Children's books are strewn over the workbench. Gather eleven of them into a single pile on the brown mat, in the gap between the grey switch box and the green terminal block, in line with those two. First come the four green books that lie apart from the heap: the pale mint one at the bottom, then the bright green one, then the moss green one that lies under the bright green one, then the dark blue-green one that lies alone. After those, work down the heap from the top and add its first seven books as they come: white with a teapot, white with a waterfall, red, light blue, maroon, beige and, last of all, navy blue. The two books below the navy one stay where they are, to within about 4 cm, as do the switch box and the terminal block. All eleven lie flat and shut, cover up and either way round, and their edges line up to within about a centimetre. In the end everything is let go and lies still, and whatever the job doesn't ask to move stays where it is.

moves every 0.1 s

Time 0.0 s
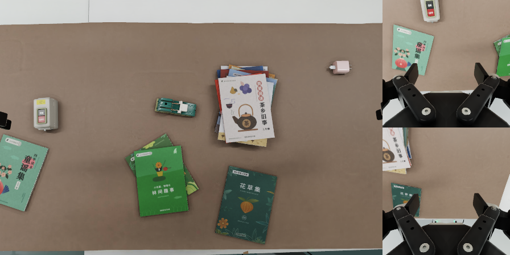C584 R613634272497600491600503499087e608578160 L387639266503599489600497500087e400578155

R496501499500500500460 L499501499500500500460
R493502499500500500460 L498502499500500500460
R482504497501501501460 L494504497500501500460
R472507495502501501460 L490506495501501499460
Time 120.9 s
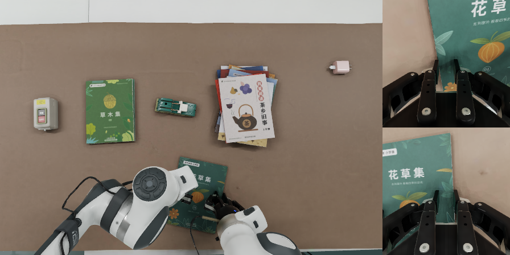C584 R524713218491594534595518474026e593576141 L487713217509597478595485471026e418580157

R489513496495499502500 L516511507500499497500
R487513496495499502500 L519511506500499497500
R485513497495499502500 L521511506500499497500
R485513497495500503500 L521511506500499497500
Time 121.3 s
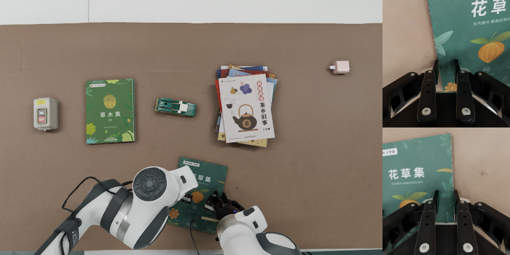C584 R524713218492593535595518474026e593576141 L487713217509597478595485471026e418580157

R485513496494500503500 L521511506500499497500
R485513496494500503500 L521511506500499497500
R500500500500500500500 L500500500500500500500
hold
R500499500
R501498499
R501498499
R501498499
R500499499 L502501500
R499500498499500500500 L504502501
R498501498 L505503501
R497502498498500501500 L507504502500500499500
R495503497 L509505502
R494504497497500501500 L511506503
R493505497496500502500 L512507503
R492506496496500502500 L514508504500500498500
R491507496495499502500 L516509504
R489508495495499502500 L518510505
R488509495495499502500 L519510506500500497500
R487510495494499503500 L521511506500500497500
R487510495494499503500 L521511506500500497500
R487510495494499503500 L521511506500500497500
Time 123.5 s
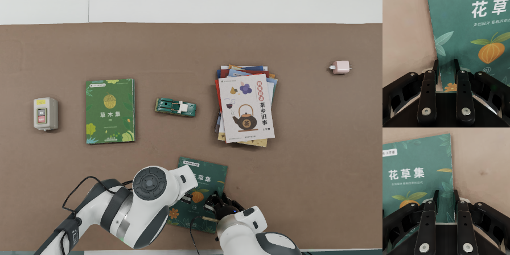C584 R524713218492593535595518474026e593576141 L487713217509597478595485472026e418580157

R487510495494499503500 L521511505500500497500
R487510495494499503500 L521510505500500497500
R487510495494499503500 L521510505500500497500
R487510495494499503500 L521510505500500497500
R487510495494499503500 L521510505500500497500
R487510495494499503500 L521510505500500497500
R483505495495498504500 L524507504500500495500
R480500495495498506500 L526504504500500494500
R476491495496496509500 L529496503499499491500
R473482495498495511500 L531489503498499488500
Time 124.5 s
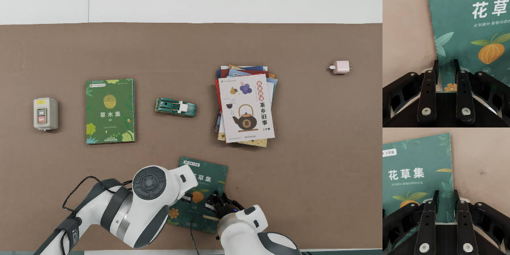C584 R525713218490594533594519473026e594576141 L487713217510597478595484473026e418580157

R470470495501493514500 L533479501497499485500
R467458496504493515500 L534469500496499483500
R467448498506493515500 L533460499496499483500
R468441499508493515500 L531453497496500483500
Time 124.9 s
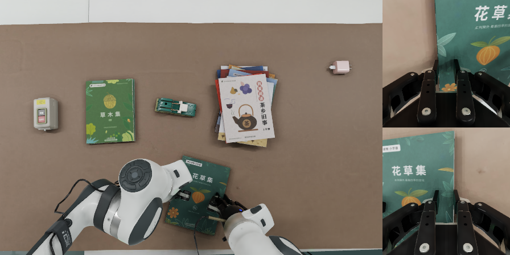C584 R525709217483594530593525474026e598576137 L488709219520595475594474476026e416579155

R468439498508494514500 L531450495497500483500
R470440498508494514500 L531450493497501484500
R471446497506495512500 L531455491497501486500
R472451496505495510500 L532460490497501488500
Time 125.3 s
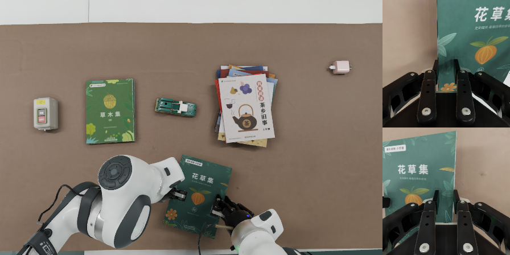C584 R525698217476591535592533477026e605576129 L487699220527593474592467478026e413578150

R472459496503495508500 L532467490497502489500
R473465496502496507500 L532473491497502490500
R472472496502496506500 L532479491498502491500
R472476496502496506500 L532483491498502491500
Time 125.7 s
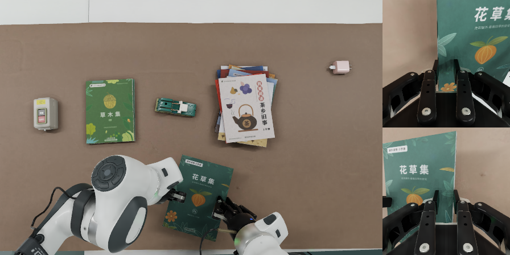C584 R525693217475590536591534478026e609576125 L488695219529592474591465478026e412577147

R472479496502496506500 L532485491498502492500
R472480496501496506500 L531485491498502492500
R472480496501496506500 L531485491498502492500
R472480496501496506500 L531485491498502492500
R472480496501496506500 L531485491498502492500
R472480496501496506500 L531485491498502492500
R469480499501495506500 L529485493498502492500
R467480501502495506500 L527485495498502492500
R460480507502494506500 L520486501498501492500
R453480514502494506500 L514486507498500492500
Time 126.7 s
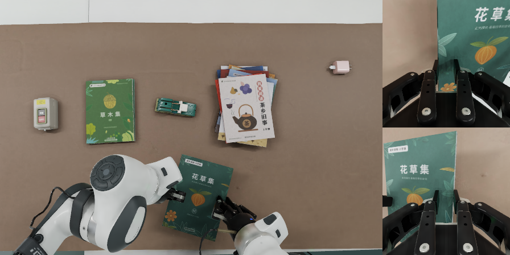C584 R524692218474590536591535479026e609576126 L487694220529592474591465479026e412577147

R443482523502493506500 L504487515498500492500
R436487531501492505500 L498487520498499492500
R443492527501493504500 L504488515498500493500
R441497531500493504500 L502489518498499493500
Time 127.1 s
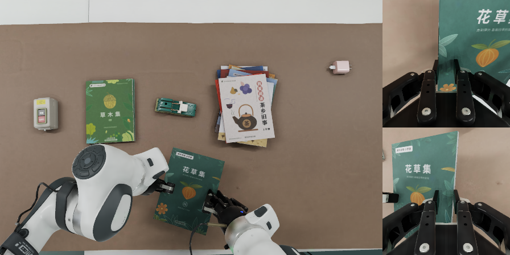C584 R516689224472589536591536481026e605575131 L480694226531592475591464481026e411577148

R439499532501493504500 L501490520498500493500
R438499531501493504500 L501490521498500494500
R434499533501493504500 L498491524498500494500
R432499535500493505500 L496492527498500495500
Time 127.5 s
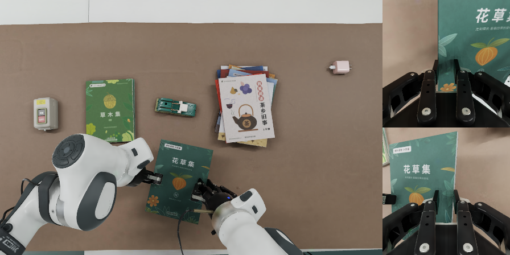C584 R509689232472589536593535486026e598575141 L471693232533591476592463485026e409577150

R430499535500494506500 L495494528498501495500
R429500536500494506500 L494495529498501495500
R428500537500494505500 L494495530498501494500
R427500537499494505500 L494496531498501494500
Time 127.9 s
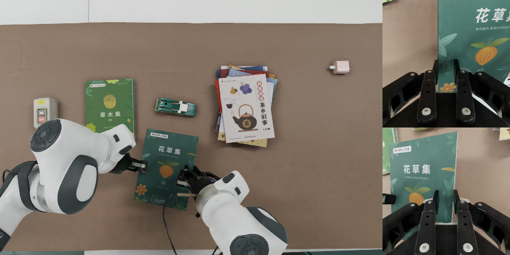C584 R498689242470588536593536490026e593577153 L461693241534591477592463488026e408578153

R437500527499495505500 L504496522498502494500
R437500527499495505500 L504496523498502495500
R437499528500495505500 L504495524498501495500
R433498531500495505500 L501495527498501494500
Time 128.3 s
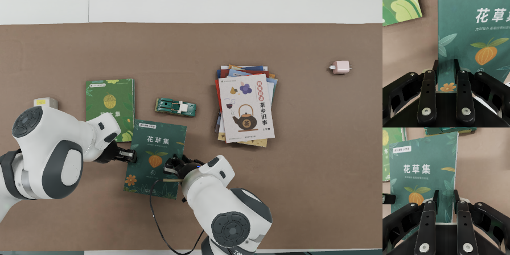C584 R490690251469588536593536493026e588581162 L453693248535591478592463491026e407579157

R439498524500496505500 L507495521498502494500
R436500525500495505500 L505496523498502494500
R434501526500495505500 L503497524498502494500
R430501530500494505500 L500497528498501494500
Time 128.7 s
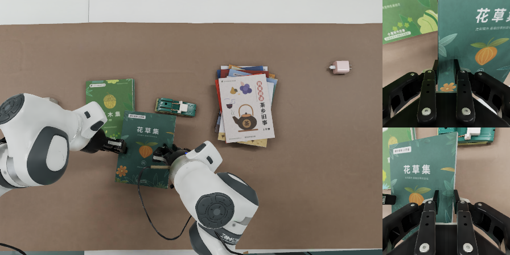C584 R482689259468588536593536495026e584585170 L445693255536591479593463494026e406580161

R437501523500495505500 L507497521498502494500
R436502524500494504500 L505497523498502494500
R434502526501493504500 L504497525498502494500
R431501529501492504500 L501497528498502494500
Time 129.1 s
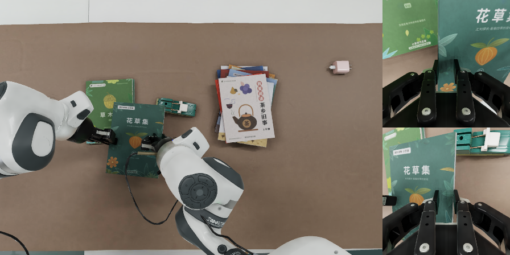C584 R475690265467588535593536496026e580589177 L438693261536591480593463496026e405581165

R427502532502492504500 L497497532498501494500
R425503533502492504500 L496498533498501494500
R427504531501492504500 L498499532498501494500
R427506530501492504500 L499500532498501494500
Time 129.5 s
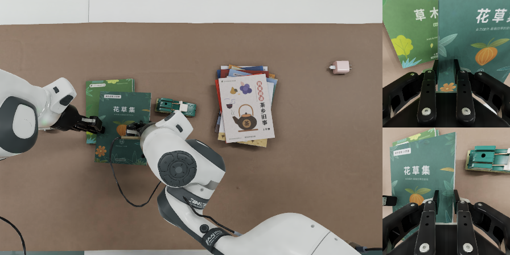C584 R465689275466587535593536499026e574597184 L428693270537591482593463499026e403584171

R427508530501492504500 L499502533498501494500
R434508523501492504500 L505501527498502493500
R436511520501492504500 L507505525499503493500
R439513517501493504500 L510507523499503493500
